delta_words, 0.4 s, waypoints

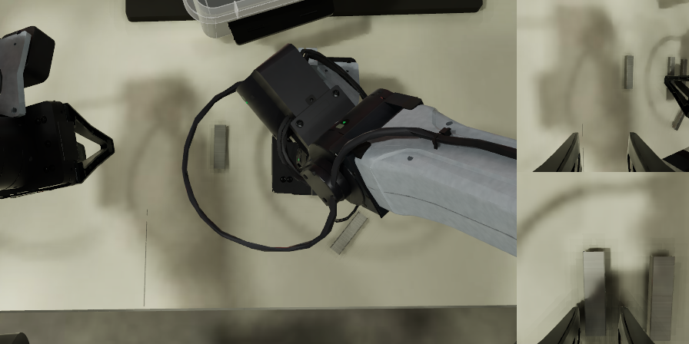R 75 699 236, 0 95 32, 100 0 0, 26. L -145 593 209, 48 81 33, 86 -51 1, 32. Camera 713, 2 95 30, 100 -2 0

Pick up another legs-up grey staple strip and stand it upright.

R right 6 up 7 near 5 tipaway 1 cw 1 open 1 L right 0 close 1
